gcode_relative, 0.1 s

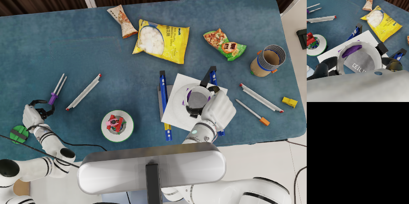R 370 -165 341, 52 36 -77, 56 -83 -1, 82, tips -1 83 135, -11 154 147, -18 69 92, -34 75 80, -50 77 69. L 476 385 85, 66 -46 -59, 54 84 -4, 26, tips -2 98 118, 17 123 146, 21 69 88, 37 74 78, 53 78 69. Camera 199 -6 1119, 22 -3 -97, -11 -99 0

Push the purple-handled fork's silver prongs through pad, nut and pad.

T1 G91 G1 X0.0 Y0.0 Z0.0 A0.0 B0.0 C0.0 S35.0
T2 G91 G1 X2.3 Y3.8 Z-6.2 A0.7 B0.7 C1.1 S32.4
